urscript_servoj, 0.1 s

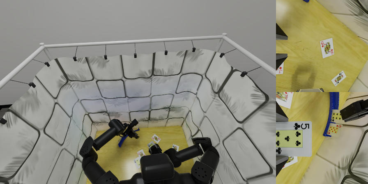R joints -66 -48 118 -134 -70 6 -75, 330 -63 137, 79 23 -57, 44 -86 26, 62. L joints -71 45 -75 -101 66 62 -27, 437 76 173, -3 -56 -83, -88 -38 28, 26. Camera -64 75 1297, 70 -4 -72, -9 -100 -3
servoj([-1.1590, -0.8398, 2.0635, -2.3379, -1.2287, 0.1078, -1.3006]) # right
rq_move(106) # right
servoj([-1.2351, 0.7839, -1.3175, -1.7545, 1.1478, 1.0793, -0.4709]) # left
rq_move(193) # left

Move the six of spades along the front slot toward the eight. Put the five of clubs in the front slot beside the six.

rq_move(118) # right
servoj([-1.2326, 0.7438, -1.2999, -1.7445, 1.2189, 1.1118, -0.4980]) # left
rq_move(190) # left
